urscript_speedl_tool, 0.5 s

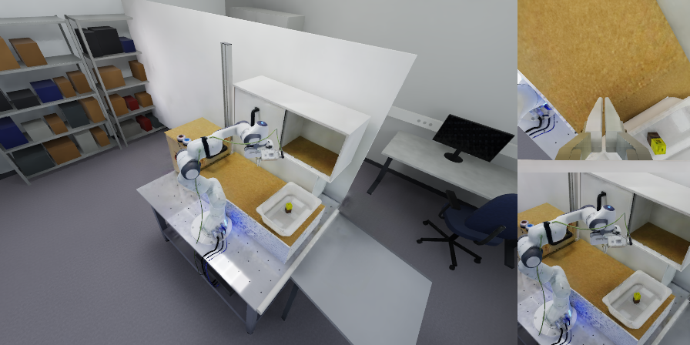R 54 982 1217, -1 100 7, 98 0 22, 3. Camera 1257, 4 66 75, 100 -6 0

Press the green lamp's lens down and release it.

speedl(in_tool([0.090, -0.075, -0.014, 0.00, 0.05, 0.00]), a=5)
rq_move(249)
